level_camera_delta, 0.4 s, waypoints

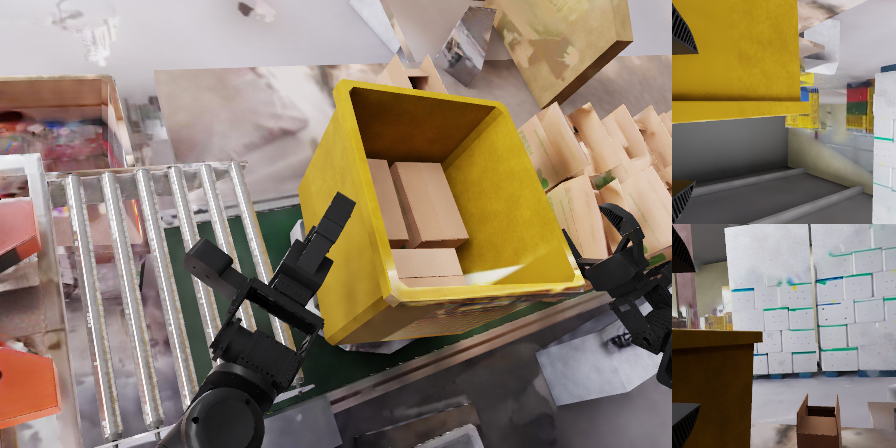R 676 575 442, -49 2 87, -3 100 -3, 94. L 212 554 344, 43 1 90, 0 -100 1, 94. Camera 935, 31 82 47, 94 -35 0

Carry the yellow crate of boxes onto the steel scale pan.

R500500500500500500499 L500513496497501502499
